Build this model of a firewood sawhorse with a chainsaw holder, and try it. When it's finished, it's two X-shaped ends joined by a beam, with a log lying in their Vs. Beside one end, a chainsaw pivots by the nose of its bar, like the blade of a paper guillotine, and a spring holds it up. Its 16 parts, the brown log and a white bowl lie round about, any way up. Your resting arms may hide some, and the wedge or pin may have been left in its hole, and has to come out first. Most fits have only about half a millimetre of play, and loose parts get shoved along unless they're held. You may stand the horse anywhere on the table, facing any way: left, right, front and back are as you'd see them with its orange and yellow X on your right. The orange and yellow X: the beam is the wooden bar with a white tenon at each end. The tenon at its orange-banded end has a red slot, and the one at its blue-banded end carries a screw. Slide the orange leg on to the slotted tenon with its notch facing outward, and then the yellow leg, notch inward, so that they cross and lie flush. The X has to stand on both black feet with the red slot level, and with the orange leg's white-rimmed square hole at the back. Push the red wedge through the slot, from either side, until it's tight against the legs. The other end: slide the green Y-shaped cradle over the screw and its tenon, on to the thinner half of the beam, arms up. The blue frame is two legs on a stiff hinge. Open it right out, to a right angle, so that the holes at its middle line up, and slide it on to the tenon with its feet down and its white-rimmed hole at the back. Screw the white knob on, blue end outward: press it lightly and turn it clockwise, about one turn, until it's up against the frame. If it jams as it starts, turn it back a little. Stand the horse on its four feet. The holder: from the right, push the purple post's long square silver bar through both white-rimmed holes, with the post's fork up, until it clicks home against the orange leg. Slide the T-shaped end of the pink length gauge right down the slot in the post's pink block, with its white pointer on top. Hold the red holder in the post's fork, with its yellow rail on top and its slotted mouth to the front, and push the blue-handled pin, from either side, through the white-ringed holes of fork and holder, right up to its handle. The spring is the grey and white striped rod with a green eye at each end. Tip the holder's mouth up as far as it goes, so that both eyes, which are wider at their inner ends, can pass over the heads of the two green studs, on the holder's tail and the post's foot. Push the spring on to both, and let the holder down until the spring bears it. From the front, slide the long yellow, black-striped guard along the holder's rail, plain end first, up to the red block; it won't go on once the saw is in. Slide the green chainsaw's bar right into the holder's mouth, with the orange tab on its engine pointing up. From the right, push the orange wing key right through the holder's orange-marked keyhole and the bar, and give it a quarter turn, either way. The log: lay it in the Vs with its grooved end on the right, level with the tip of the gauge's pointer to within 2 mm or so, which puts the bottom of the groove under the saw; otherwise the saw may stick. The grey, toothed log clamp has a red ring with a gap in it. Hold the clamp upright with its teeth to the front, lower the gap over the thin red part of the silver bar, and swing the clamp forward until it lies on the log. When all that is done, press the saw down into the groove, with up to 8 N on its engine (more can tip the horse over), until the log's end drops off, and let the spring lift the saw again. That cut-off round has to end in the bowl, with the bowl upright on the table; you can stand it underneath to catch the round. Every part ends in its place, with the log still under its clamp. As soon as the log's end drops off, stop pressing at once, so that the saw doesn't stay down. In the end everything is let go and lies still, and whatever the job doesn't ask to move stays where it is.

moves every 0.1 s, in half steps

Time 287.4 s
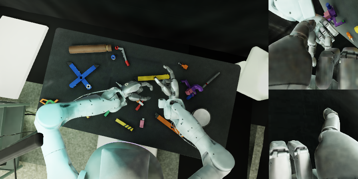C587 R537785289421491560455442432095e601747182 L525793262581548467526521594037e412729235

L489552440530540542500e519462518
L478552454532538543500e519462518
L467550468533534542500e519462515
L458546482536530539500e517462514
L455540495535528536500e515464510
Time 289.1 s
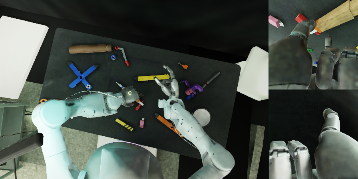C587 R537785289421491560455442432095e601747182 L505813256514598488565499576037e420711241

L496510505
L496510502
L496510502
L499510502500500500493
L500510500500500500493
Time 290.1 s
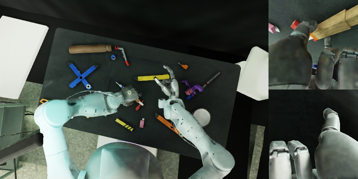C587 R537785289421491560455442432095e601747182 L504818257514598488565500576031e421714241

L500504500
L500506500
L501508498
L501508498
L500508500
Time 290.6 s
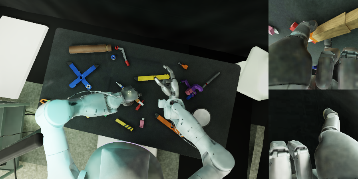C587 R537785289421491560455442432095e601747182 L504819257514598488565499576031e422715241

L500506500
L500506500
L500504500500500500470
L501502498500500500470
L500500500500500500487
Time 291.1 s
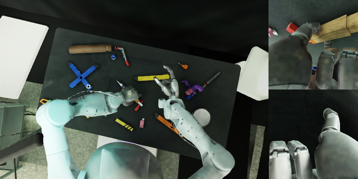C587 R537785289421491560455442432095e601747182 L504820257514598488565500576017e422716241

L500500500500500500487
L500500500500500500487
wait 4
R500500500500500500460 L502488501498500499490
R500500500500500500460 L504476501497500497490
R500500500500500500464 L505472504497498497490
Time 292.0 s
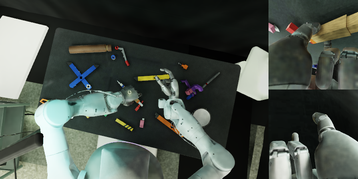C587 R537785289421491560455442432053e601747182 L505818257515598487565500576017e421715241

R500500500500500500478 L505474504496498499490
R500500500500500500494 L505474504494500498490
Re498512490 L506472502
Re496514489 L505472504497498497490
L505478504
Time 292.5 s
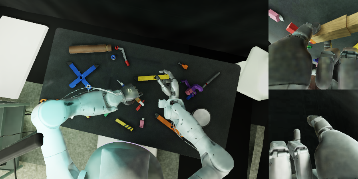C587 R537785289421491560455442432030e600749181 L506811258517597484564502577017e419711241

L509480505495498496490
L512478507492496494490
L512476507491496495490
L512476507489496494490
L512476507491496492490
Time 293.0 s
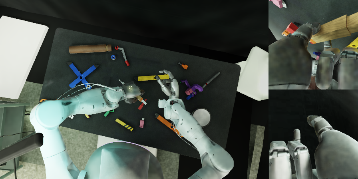C587 R537785289421491560455442432030e600749181 L509804259523594476562505578017e418710241

L512476507491496495490
Re496510492 L509484505494498498490
Re496510492 L509484505494498495490
L511478506492496494490
L512476507491496495490
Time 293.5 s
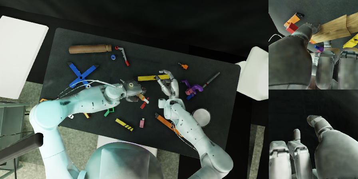C587 R537785289421491560455442432030e600750180 L512799261528591470560508580017e417709240

L514476508489496494490
L514476508491496492490
L512478507492496494490
L507486503494498498490
L507484503493498497490
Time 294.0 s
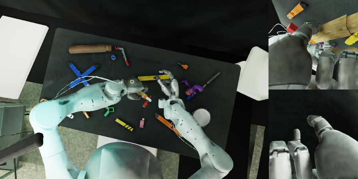C587 R537785289421491560455442432030e600750180 L515793262533587464557512581017e417709240

L513478506492496494490
L514476508492496494490
Re496510492 L512476507489498494490
Re496510492 L513478506489498494490
L513478506491496495490
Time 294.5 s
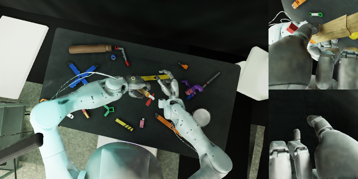C587 R537785289421491560455442432030e599751179 L518788264538582458556515582017e417709240

L507484503495498496490
L509484505494498495490
L512478507491496495490
L513476506491496495490
L513476506491496492490
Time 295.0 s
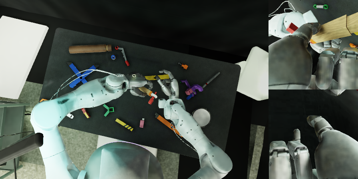C587 R537785289421491560455442432030e599751179 L522782266544577453554519582017e418709241

L512478507492496494490
L511482506493498497490
L510484503493498497490
L510484503494498495490
L507486503494498495490
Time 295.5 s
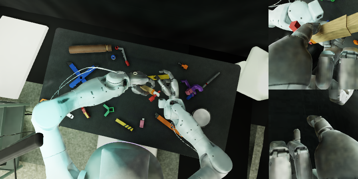C587 R537785289421491560455442432030e599751179 L524778267548572450553522582017e418709241

L507486503495498496490
L506488502494498498490
L506490502
L505490504497498497490
L505490504
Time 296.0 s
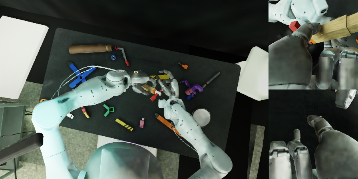C587 R537785289421491560455442432030e599751179 L526774268551568447552525582017e419709241

L505492504497498497490
L504492501
L504494501497500497490
L503494503
Re498508493 L504494501496500499490
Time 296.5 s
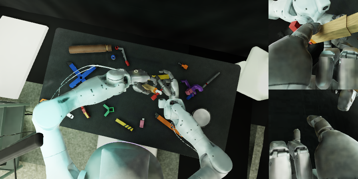C587 R537785289421491560455442432030e599751179 L527773268552566446551526582017e419709241

Re498508493 L504492501
L504492501498498499490
L503492503497498497490
L503492503
L504494501497498497490
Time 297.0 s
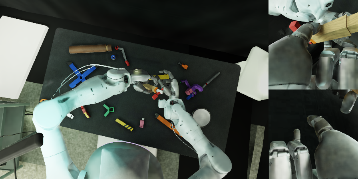C587 R537785289421491560455442432030e599752178 L528771269554564445551527582017e419709241

L504494501
L502496501
hold
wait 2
R503496500503500497500e503496500
R507488498507498488500e510488500
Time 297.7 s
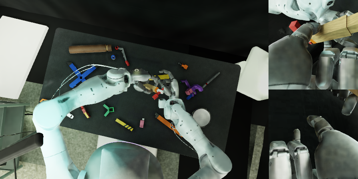C587 R537784289420492560454444431030e600751178 L528770269555563445551528582017e419709241

R517476495514494476500e518474499
R525466492520492465500e525462497
R532458489527492457500e531454494
R537454483532492451500e534446489
R543450475533492447500e535440482
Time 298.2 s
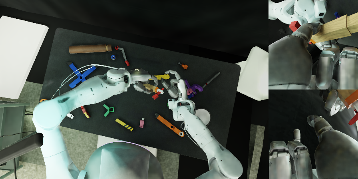C587 R543775286416509554446478419030e606741177 L528770269555563445551528582017e419709241

R546450468535490444500e537436473
R548452462538490443500e532436467
R549456455537490445500e528440459
R547460448535490446500e524444450
R542464444532490451500e520450447
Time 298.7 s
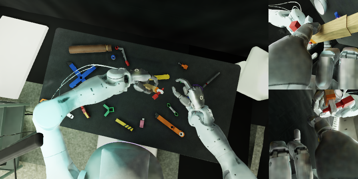C587 R556762273424537553461539416030e615724166 L528770269555563445551528582017e419709241

R538470443531492455500e514458444
R532478444528492461500e511468445
R525484446523492468500e506476448
R520488452520494472500e502482453
R514490460516494477500e500488462
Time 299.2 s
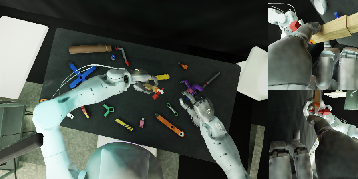C587 R563758260433548557483565426030e617717153 L528770269555563445551528582017e419709241

R510494472513496484500e500492472
R505496484506498492500e500496484
R502498494e499498494
hold
hold
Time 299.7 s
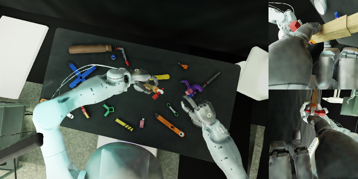C587 R564757256436550558490570429030e617715150 L528770269555563445551528582017e419709241

hold
hold
R480498502504492495500e500500513
R431492509508474483500e501498544
R386488511513456467500e498488576
R377490506517450457500e495476589
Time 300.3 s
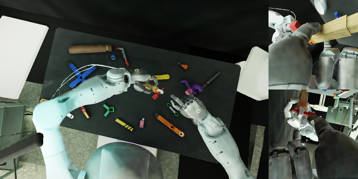C587 R546756257433558546520574436030e617714159 L528770269555563445551528582017e419709241

R399494501517456457500e490468579
R439498500513472472500e491474552
R477500500503490490500e495490522
hold
hold
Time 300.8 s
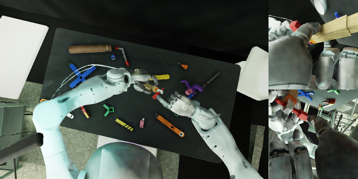C587 R535755257436567539543572446030e616710169 L528770269555563445551528582017e419709241

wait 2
R496504502508510491500
R492508504514522483500
R492508504515524481500
R493506502514522483500
R494504501509514489500
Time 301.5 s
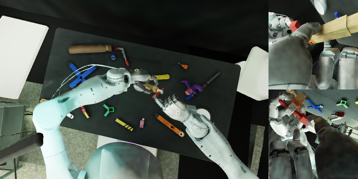C587 R534757258455569557543572446030e616710165 L528770269555563445551528582017e419709241

R494504501504506495500
R494506501
R493508502501502498500
R493506502
R493506499501502498500
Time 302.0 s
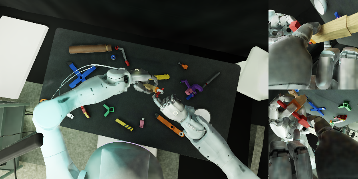C587 R532758258458569559543572446030e616710166 L528770269555563445551528582017e419709241

R494506501
R494506501501500498493
R494506501501500498493
R494506501
R493506502
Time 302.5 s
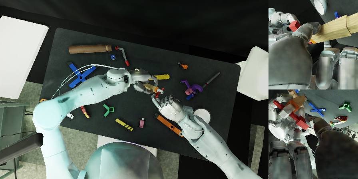C587 R531760259459569560543573446024e616710168 L528770269555563445551528582017e419709241

R493506502
R494506501
R494506501
R497502500500500500477
R500500500500500500477
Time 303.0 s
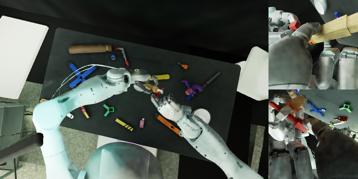C587 R529761259459569560543572446011e616710170 L528770269555563445551528582017e419709241

R500500500500500500493
R500500500500500500493
R500500500500500500493
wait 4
R494500495
R489500488
R487498487
R484498487
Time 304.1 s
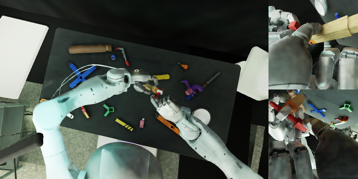C587 R529761258460569561542572445011e616710169 L528770268554563444551528581016e419709241

R483498486 L502500504
R486498486 L502500504
R487498487 L502498504
R487498487 L500498503
R488498490 L500500503
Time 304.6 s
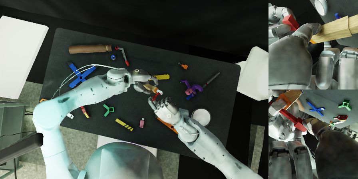C587 R526760256460569560542572445011e616711169 L528770268554563444551528581016e419710241

R489498491 L501500506
R489498491 L501498506
R491500492
R495500493
R493500492
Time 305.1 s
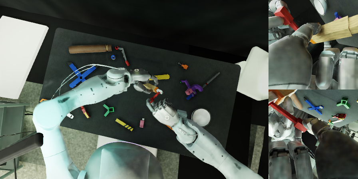C587 R524760254459569560543572446011e616711169 L528770269554563445551528582016e419710241

R494500495
R494500495
R494500495
R494500495
R494498495
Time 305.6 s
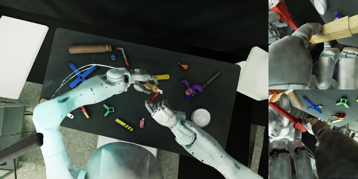C587 R522760252459569560543572446011e616711169 L528770269554563445551528582016e419710241

R495500496
hold
hold
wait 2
R501508493489500504493
R501518486478500511493
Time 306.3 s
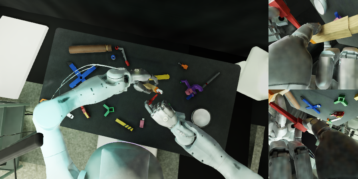C587 R522761251458570557542571443011e616711169 L528770269555563445551528582016e419710241

R503522484477500510493
R504522485475500508493
R503522487475500508493
R503522487478500508493
R504522488478500505493
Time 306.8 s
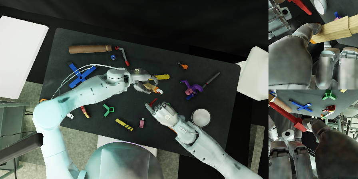C587 R522768247451578538536558427011e616711168 L528770269555563445551528582016e419710241

R506522489478498502493
R507522488478498502493
R506524489479498501493
R508524491480496499493
R508522491480494499493
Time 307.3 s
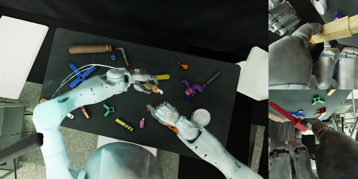C587 R524775243449584520538542417011e616711169 L528770269555563445551528582016e419710241

R511522493480494497493
R511522493481494495493
R509522495483492492493
R511522496483490492493
R514522496483490492493
